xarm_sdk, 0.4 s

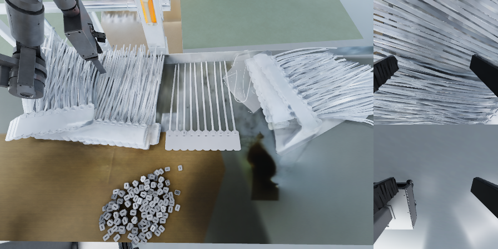R 416 -525 110, 1 0 -100, 0 -100 0, 96. L 408 541 112, -2 0 -100, -1 -100 0, 96. Camera 555 -1 556, 13 40 -91, 94 -33 -1
right.set_servo_cartesian([416.0, -524.9, 110.3, -179.8, -0.7, 0.2])
right.set_gripper_position(850)
left.set_servo_cartesian([408.4, 541.3, 112.0, -179.9, 1.1, -0.7])
left.set_gripper_position(850)

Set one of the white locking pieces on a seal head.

left.set_servo_cartesian([431.5, 515.4, 120.5, -179.8, -1.9, -2.7])
